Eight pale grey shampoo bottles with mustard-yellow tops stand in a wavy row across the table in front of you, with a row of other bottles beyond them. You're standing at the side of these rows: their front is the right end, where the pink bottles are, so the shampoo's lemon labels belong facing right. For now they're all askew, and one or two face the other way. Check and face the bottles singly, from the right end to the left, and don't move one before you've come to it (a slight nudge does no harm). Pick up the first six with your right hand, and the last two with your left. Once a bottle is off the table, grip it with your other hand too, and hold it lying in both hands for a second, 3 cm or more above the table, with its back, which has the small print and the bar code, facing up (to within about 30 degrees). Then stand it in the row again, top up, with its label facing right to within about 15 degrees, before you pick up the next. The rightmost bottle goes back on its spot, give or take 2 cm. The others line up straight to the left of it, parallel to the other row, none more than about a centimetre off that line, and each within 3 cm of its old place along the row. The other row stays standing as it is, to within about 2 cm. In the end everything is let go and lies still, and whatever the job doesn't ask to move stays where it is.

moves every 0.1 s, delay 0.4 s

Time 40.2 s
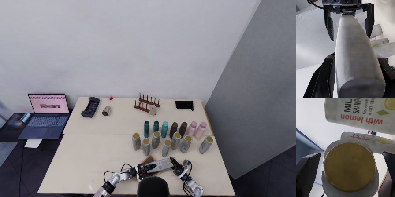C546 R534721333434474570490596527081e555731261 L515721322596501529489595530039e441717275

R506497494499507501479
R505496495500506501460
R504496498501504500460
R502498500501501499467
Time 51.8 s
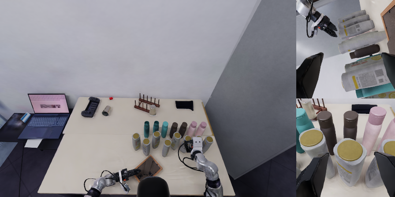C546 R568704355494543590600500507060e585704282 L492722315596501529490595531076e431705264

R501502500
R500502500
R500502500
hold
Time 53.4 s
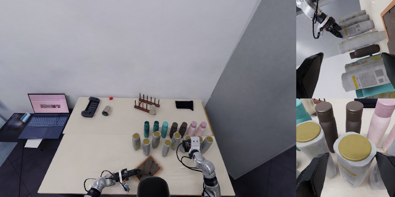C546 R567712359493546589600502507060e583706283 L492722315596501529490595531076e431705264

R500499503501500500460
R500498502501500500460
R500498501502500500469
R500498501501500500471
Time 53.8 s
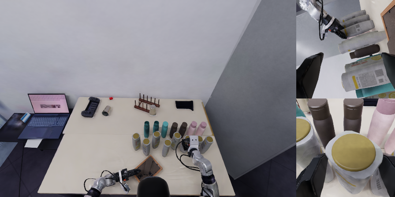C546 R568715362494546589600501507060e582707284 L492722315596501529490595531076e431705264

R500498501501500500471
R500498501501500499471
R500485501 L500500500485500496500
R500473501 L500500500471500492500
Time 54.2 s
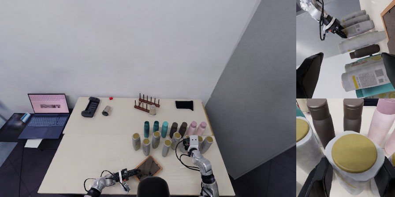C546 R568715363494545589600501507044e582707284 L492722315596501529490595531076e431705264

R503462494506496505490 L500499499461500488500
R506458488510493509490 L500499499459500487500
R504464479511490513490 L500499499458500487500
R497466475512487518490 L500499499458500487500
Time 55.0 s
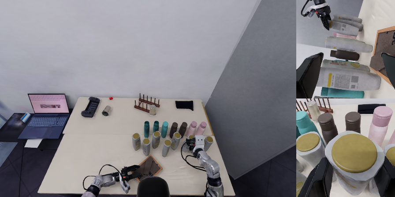C546 R569704356479539590598513517044e585704279 L492722315596503529507595469076e430703267

R486491474505489522490
R484497475502489522490
R481501478501489522490
R480503480500489522490
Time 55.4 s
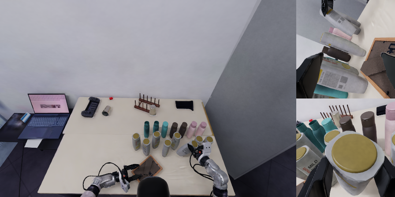C546 R567701346460526588588536530043e586709269 L492722315596502529511590458076e430702268

R478505483499490523490
R477506486498490523490
R475508489497491524490
R474511490496491524490
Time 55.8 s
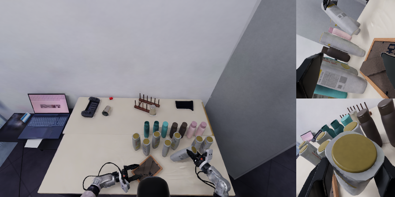C546 R563703339447516583574556537043e583714264 L492722315596502529511590458076e430702268

R474511491496491524490e477519499
R473511493496491524490e476518501
R472511494496492524490
R473512495495493522490
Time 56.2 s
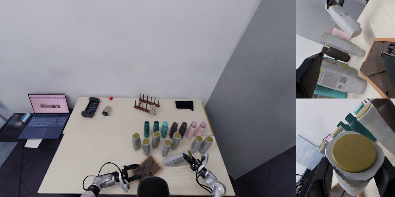C546 R555708335438504578554575539043e577720261 L492722315596502529511590458076e430702268

R481506496497494516490
R483504497497495514490
R484504497498496515490
R482503496498496516490
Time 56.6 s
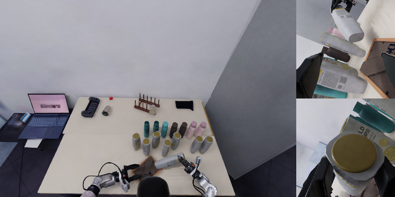C546 R546714333433491574526590535043e569726261 L492722315596502529511590458076e430702268

R487501496499496512490
R488499496499496510490e487505502
R489499496500497510490e486505502
R488499496500497510490
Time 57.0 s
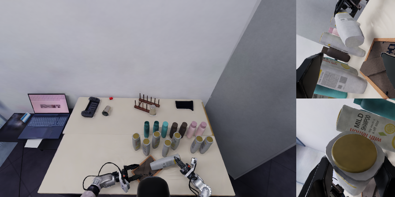C546 R541717333433485573511595530043e563728260 L492722315596502529511590458076e430702268

R490499496499497509490
R489497496500496511490
R488497495500496511490
R490496495501496509490
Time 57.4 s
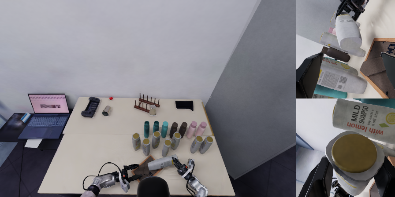C546 R539719333434481573503596527043e559730260 L492722315596502529511590458076e430702268

R492494496502497506490
R494494496502497504490
R494493496502497504490
R494493496502497503490
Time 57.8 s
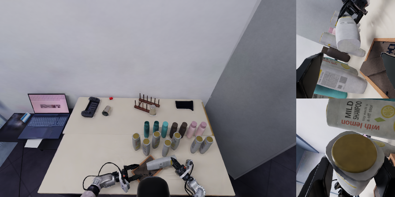C546 R537721333435478573495597525043e557730260 L492722315596502529511590458076e430702268

R494493496503497503490
R496494497502498503490
R498495497
R499497498
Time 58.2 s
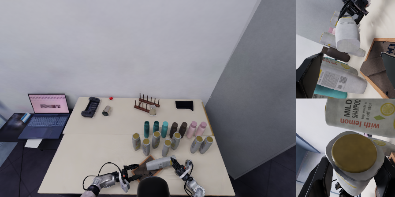C546 R536721333435478572494597524043e557730260 L492722315596502529511590458076e430702268

R499499499
hold
hold
hold
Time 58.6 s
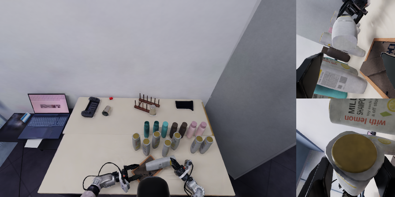C546 R535719332434475571491596526043e557730260 L492722315596502529511590458076e430703268

L514498505
L529495510
L533494510500501501500
L533497510
L531499509
L529499508499500501500
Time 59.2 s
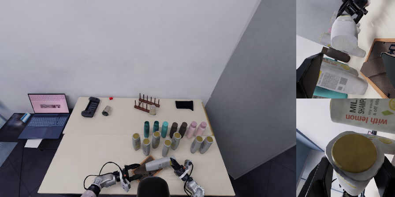C546 R535719332434475571491596526043e557730260 L496721317596501529511590459076e431704270

L520500506
L517500505499501501492
L515500503499501501492
L514499503
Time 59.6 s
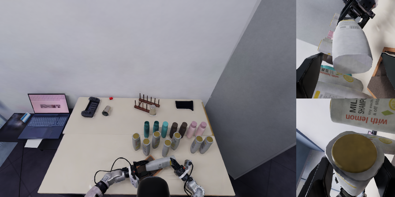C546 R535719332434475571491596526043e557731260 L508720320596502528510590458076e434708275

L508500502
L507499501
L506499500
L505498500501500499460
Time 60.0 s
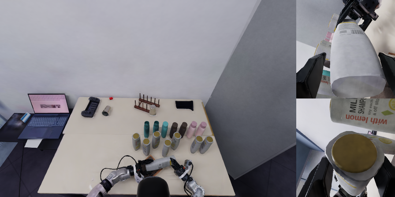C546 R535719332434475571491596526043e557731260 L512720322596504527508590457069e437710277

L503498499501500500460
L502498499501501500461
L502498499501501500465
L502499499501501500465
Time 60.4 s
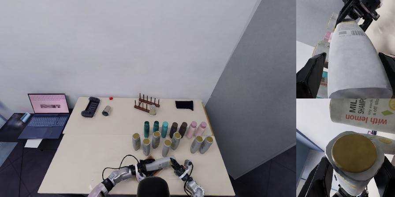C546 R535719332434475571491596526043e557731260 L514720323596504527509590456061e438711278

L502498499501501499465
R499500500500500500521 L502498499
R499500500500500500521 L501499499
R499500500500500500515 L501498498
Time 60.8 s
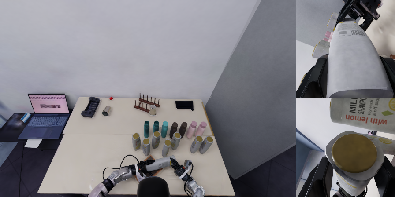C546 R535719332434475571491596526043e557731260 L515720323596504528509590456051e438711279

R500502501 L501495500
R500502501 L501495500
R500502500 L500495500
R501502500 L500497500
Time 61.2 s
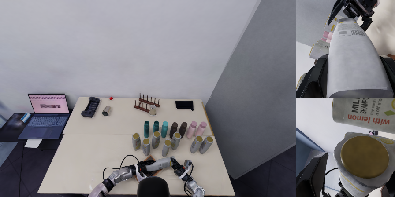C546 R535718332434473571490596527062e556731260 L515721323596506527507590456051e438711279

R500504501499501500519 L500498500486499496490
R500507502499501500519 L499499501470499492490
R500509503499502500509 L499500501460499489490
R501507504 L500502499450499487490
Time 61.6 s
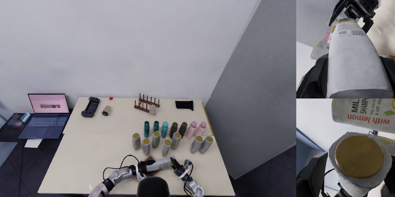C546 R535719332434474571490596527062e556731260 L515720322596504527508590457051e438711279

R500503505499502500500 L500502498442499485490
R500502504 L501501497459500490490
R500502502 L501502496480501495490
L501502496495502499490
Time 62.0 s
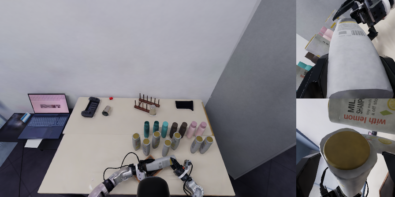C546 R535720333435474572490596526080e556731260 L515720323596504528519564426051e438711278

L501501497498502500490
L501501496
L501501497
L501500497
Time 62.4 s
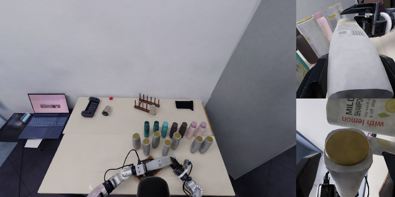C546 R535720333436474572490596526080e555731260 L515720323596504529526533409051e437710278

hold
hold
hold
hold
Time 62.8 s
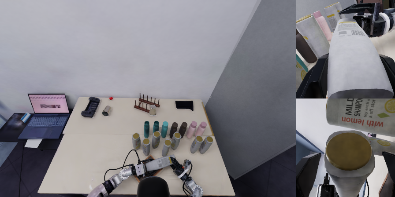C546 R535720334436474572491596526080e555731260 L515720323596505528525532408051e437710278

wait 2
R501497502500499500480
R502494503500498500480
R502494502500498501460
R502496500500499501460
R501498500500500501467
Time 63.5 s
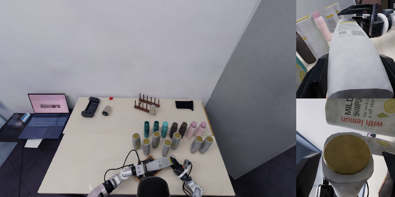C546 R535721334436475572491596525071e555731261 L515720322596505527524532408051e437710278

R501500500500500500479
R501500500500500500479
R501500500500500500479
hold
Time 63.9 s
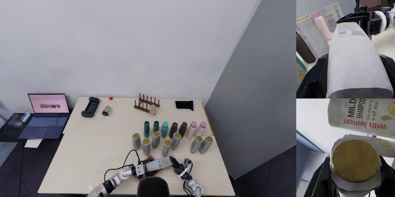C546 R535719334435474571490596525036e556731262 L515720322596505527524531408051e437710278

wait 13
L500500500500500500526
L500499500500500500526
L500501500500500500520
R497492499503499502490 L499510500497500503500
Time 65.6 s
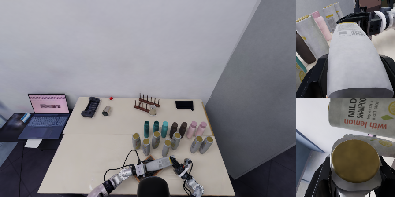C546 R535719334435474571490596526036e556731262 L515720322596505527524532408051e437710278

R497493499503499502490 L498510500497500502500
R498493499503499502490 L499508500498500502500
R498495499 L499505500
R498498500 L485502496
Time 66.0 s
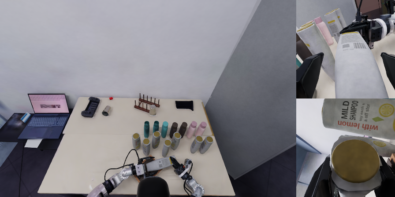C546 R536721335435478573493597523036e557731262 L515717322596501527525534409075e437710278

L471500492
L473496493
R504499501500501494490 L473492494
R508497503501502489490 L468494492
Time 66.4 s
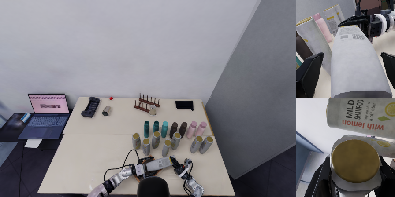C546 R535720334435475572490596525036e556731262 L514721322596504527524532408075e436710277

R512495504502503486490 L460496491
R509495503502502491490 L473494495501499497500
R512494503502503487490 L480497496502498496500
R516492504503504482490 L482503495502497496500
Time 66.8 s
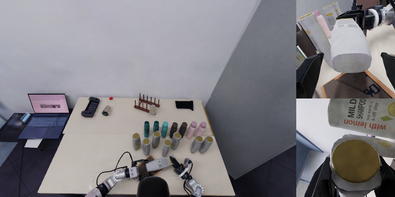C546 R536719335434478572496597526036e558730262 L503721318596506526523531408075e432706271

R520489506504505478490e517493509 L485504496501498498500
R521487507504505478490e518492510 L492500500
R522487507504506478490 L497498501
R524486506504507478490 L498498502
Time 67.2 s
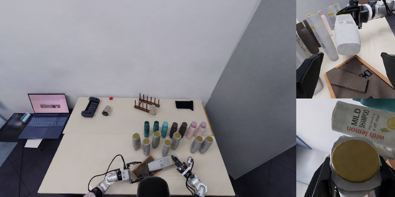C546 R540717336432487573514595529036e562729264 L494722315596502528526531408075e430703267

R523485507504507478490 L498498502
R524483508504508478490 L498498502
R524482510505508478490 L498499501
R524481511505509478490
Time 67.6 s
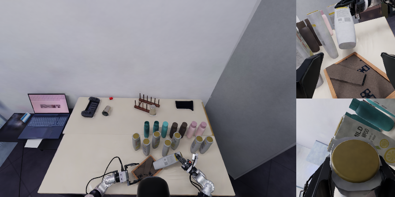C546 R546713338434502575540585533036e569725267 L493722314596502528526531409075e430703265

R525481513505511478490
R526482515504512479490
R525481517504513480490
R526482519503514479490
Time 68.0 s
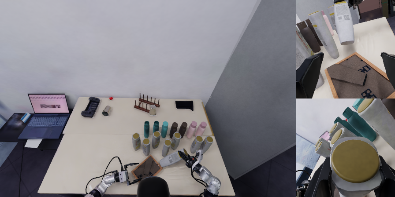C546 R552707340440515579563569536036e576720270 L492722315596501528527531409075e430703265

R526485521502515479490
R527487522501516479490
R526493525498518481490
R527497527497520482490
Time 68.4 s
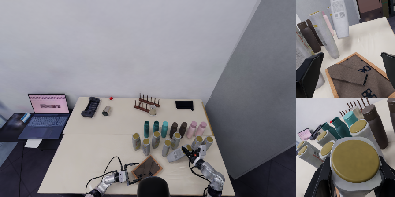C546 R557701345453525585582548532036e581714275 L492722315596501528527531409075e430703265

R525505527496520483490
R525510525497519485490
R523510520498517488490
R522508516499514491490
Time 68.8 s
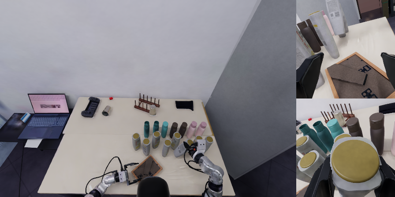C546 R562699353472536589595525520036e583708281 L492722315596501528527531409075e430703265

R520505513500512493490
R520503511500511494490
R518500509501510495490
R518498508502510495490
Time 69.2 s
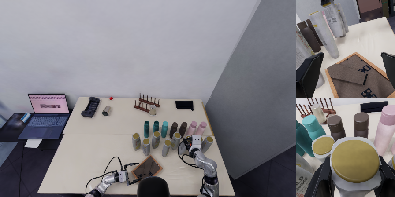C546 R564704359489543589599511507036e581706286 L492722315596501528527531409075e430703265

R518498508502510496490
R518497509502510496490
R518497509502509496490
R517495506503508497490
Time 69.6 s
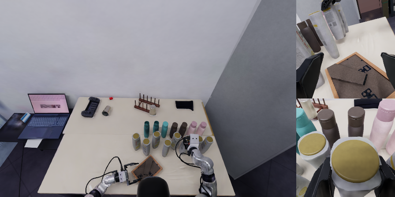C546 R565708361495546588600505503036e580706287 L492722315596501528527531409075e430703265

R516492504503507498490
R515490504504507499490
R515490503504506499490
R515490503504506498490
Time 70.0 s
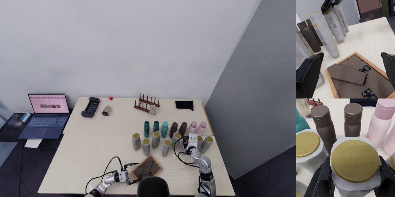C546 R566710362500548588600501499036e579707288 L492722315596501528527531409075e430703265

R515490503504506498490
R512491503503506499490
R508494502502504500490
R505497501
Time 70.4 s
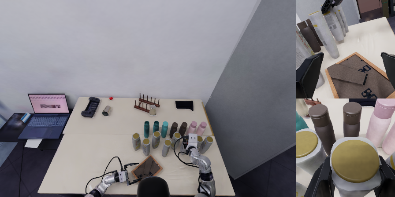C546 R567710363501547588600501499036e579707288 L492722315596501528527531409075e430703265

R502499500
hold
hold
hold
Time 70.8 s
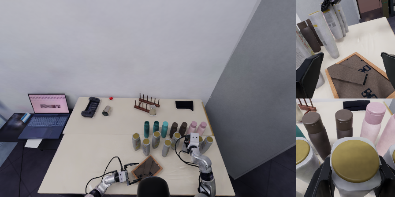C546 R569708363505545589600501494036e579706288 L492722315596501528527531409075e430703265

R500509501501500499490
R500517502503500499490
R499517502503500498490
R496510502
R497503502
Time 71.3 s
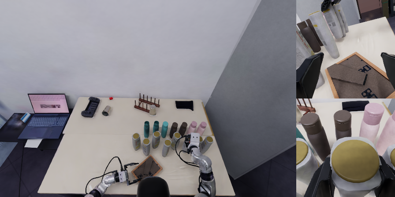C546 R570709363505545589600501493036e579707288 L492722315596501528527531409075e430703265

R497504501
R497503500500500500517
R497502500500500500517
R497502500500499500513
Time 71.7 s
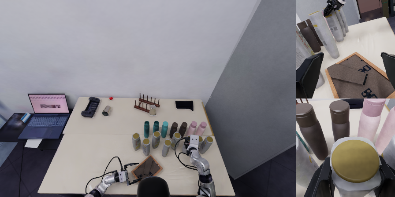C546 R571714364507543590600500493036e579710285 L492722315596501528527531409075e430703265

R497501500
R498504499
R498505498
R498505498
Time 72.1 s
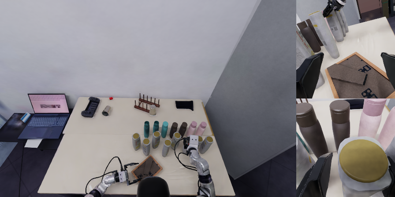C546 R570714364507541591600501492051e579710285 L492722315596501528527531409075e430703265

R498500491
R498494483
R497485472
R496479466
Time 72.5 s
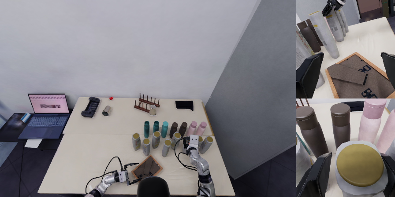C546 R570714364507541591600500493052e579710285 L492722315596501528527531409075e430703265

R497473472500497501500
R500469482501495501500
R494477500498492502500
R486487513494490504500
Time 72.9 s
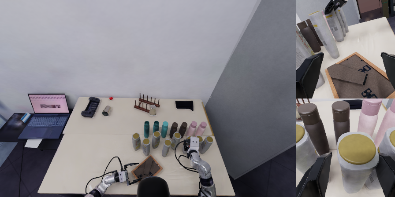C546 R570710356507542590600499492052e580709283 L492722315596501528527531409075e430703265

R477500519489489503500
R474509516486488501500
R475513513486489500500
R486512507490494500500
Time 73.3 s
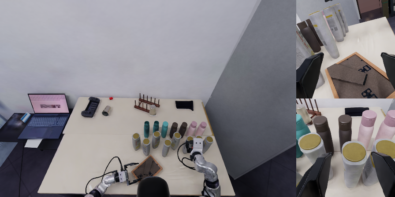C546 R567698355499541591600500501052e582704285 L492722315596501528527531409075e430703265

R489512505491495500500e500489505
R488510505493495500500e499489505
R487507506494495500500
R489507505494496500500
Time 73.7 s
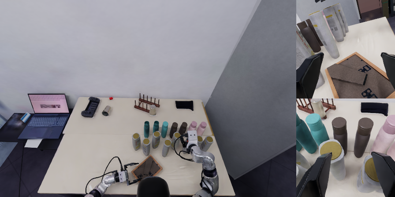C546 R559699360488551585599501513052e581697293 L492722315596501528527531409075e430703265

R492506504495497500500
R493506504495497500500
R493506504496497500500
R494505504496498500500
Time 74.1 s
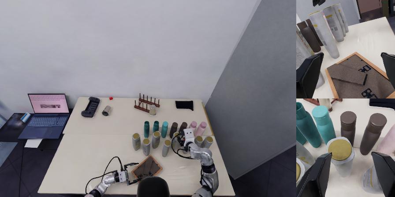C546 R555701362484557581598500520052e580694295 L492722315596501528527531409075e430703265

R495504503497498500500
R497503502
R499502501e502496499
Re502496499
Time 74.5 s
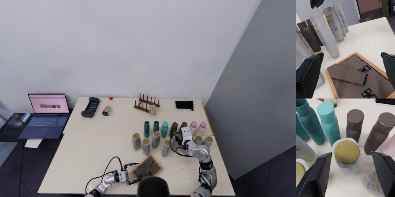C546 R552703363481561577597500523052e578693297 L492722315596501528527531409075e430703265

hold
R497498501
R498498501
hold
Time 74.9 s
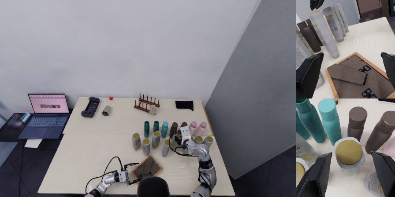C546 R552704363482562576597499524052e578692298 L492722315596501528527531409075e430703265

hold
hold
R498509502496499499500
R497518505493498498500
